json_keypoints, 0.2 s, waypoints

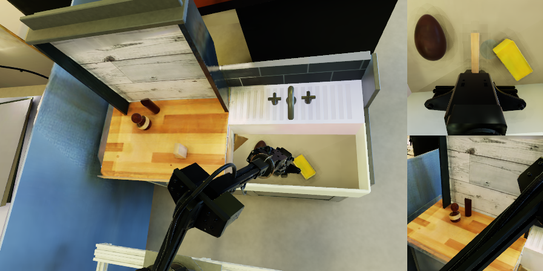R 293 -203 31, 0 0 -100, -4 -100 0, 10. Camera 161 -243 792, 27 33 -91, 14 -94 -30
{"arm": {"points": [292.5, -203.0, 151.3, 293.7, -188.2, 31.2, 292.4, -218.0, 31.3]}}

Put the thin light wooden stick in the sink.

{"arm": {"points": [292.9, -204.7, 143.2, 294.4, -194.8, 23.2, 293.6, -214.8, 23.2]}}
